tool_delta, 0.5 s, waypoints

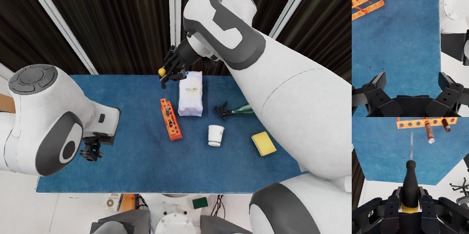R -39 559 395, -66 73 -17, 22 -3 -98, 26. L -222 575 161, -1 100 -2, -11 -3 -99, 85. Camera 879, 0 92 39, 100 0 0

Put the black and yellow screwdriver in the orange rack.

R517478523501499495474 L500500500500500500501
